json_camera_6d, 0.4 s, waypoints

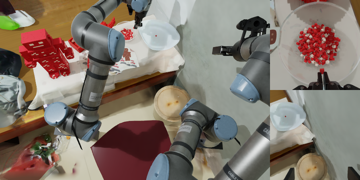R 372 -151 716, 2 -14 99, 100 9 -1, 88. L 5 -436 1211, -26 42 87, -14 -91 40, 6. Camera 1039, 2 -37 -93
{"right": {"position": [0.372, -0.151, 0.716], "rotation": [0.085, -0.986, -0.145, 0.996, 0.088, -0.010], "gripper": 0.088}, "left": {"position": [0.005, -0.436, 1.211], "rotation": [-0.954, 0.021, -0.298, -0.144, -0.907, 0.397], "gripper": 0.006}}

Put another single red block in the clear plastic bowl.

{"right": {"position": [0.372, -0.151, 0.716], "rotation": [0.085, -0.986, -0.145, 0.996, 0.088, -0.010], "gripper": 0.088}, "left": {"position": [-0.040, -0.421, 1.227], "rotation": [-0.947, 0.062, -0.314, -0.187, -0.903, 0.386], "gripper": 0.000}}
